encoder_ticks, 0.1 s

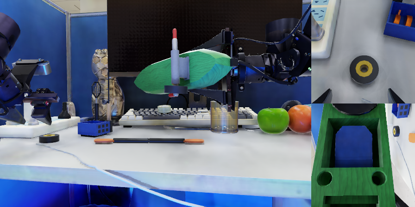R joints 5 122 71 49 -74 91, 463 -93 158, 19 98 -2, -11 0 -99, 76. L joints -9 103 53 14 -1 0, 475 244 55, 78 -10 -62, -12 -99 1, 59. Camera -33 -16 111, 100 0 -4, 0 -100 0
2108,3436,2857,2603,1208,3089,76,1949,3217,2653,2207,2037,2053,59

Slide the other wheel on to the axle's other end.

2108,3424,2862,2648,1202,3092,35,1949,3217,2653,2207,2037,2053,59
